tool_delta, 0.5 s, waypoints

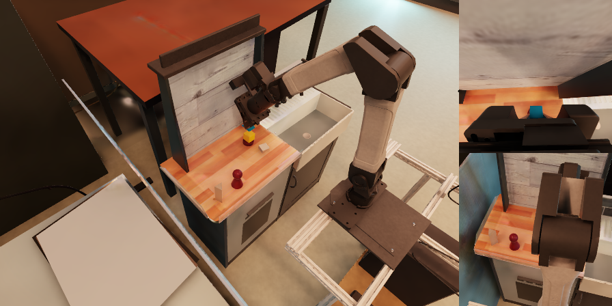R 68 653 678, -38 80 47, 76 -1 65, 25. Camera 735, 0 76 65, 100 0 0

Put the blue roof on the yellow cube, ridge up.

R481498511502497498475
